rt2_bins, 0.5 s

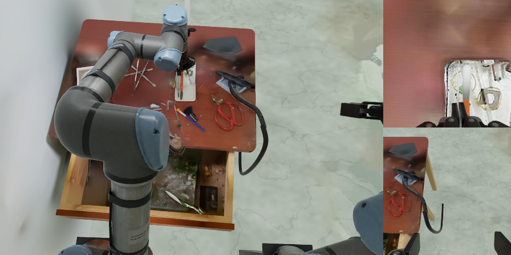R 368 -371 425, 49 0 -87, -1 -100 -1, 88. L 710 80 24, 0 0 -100, 2 -100 0, 5. Camera 74 8 1012, 37 1 -93, 3 -100 0

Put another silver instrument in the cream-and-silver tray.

0 128 128 128 128 128 128 0 127 128 127 128 128 128 198
